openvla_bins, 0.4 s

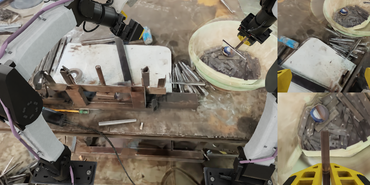R 407 -202 749, 7 22 97, 69 70 -21, 9. L -23 -227 645, 68 -5 73, 57 65 -49, 94. Camera 712, -3 -58 -82

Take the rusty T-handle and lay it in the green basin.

178 143 190 110 130 82 0 47 129 164 134 111 176 254
